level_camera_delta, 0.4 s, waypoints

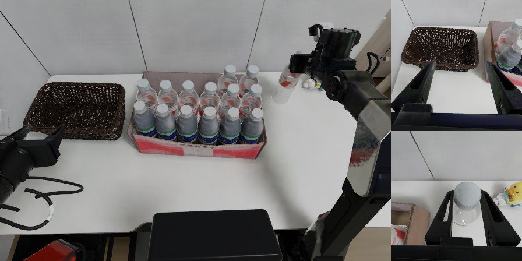R 316 494 536, -1 49 87, 100 0 1, 32. L -311 410 239, -1 42 91, 100 -1 1, 65. Camera 708, 0 87 49, 100 0 0

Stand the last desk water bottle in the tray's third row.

R487414496514497501468 L500500500500500500501
